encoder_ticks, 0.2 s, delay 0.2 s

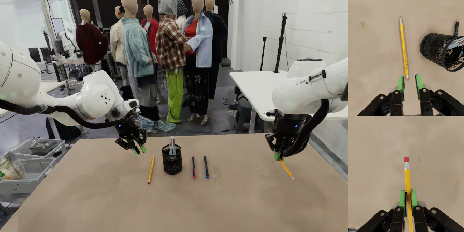R joints 54 -18 -54 -138 -12 128 10, 470 -404 108, 1 9 -100, 1 -100 -9, 6. L joints -21 7 -2 -120 -24 133 -8, 524 115 111, 0 -35 -94, 0 -94 35, 19. Camera -148 -82 579, 90 7 -43, 5 -100 -7
2662,1841,1434,479,1908,3504,2158,6,1805,2123,2020,679,1770,3558,1955,19

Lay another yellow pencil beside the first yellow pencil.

2666,1806,1483,490,1935,3464,2194,0,1805,2123,2020,679,1770,3558,1955,19
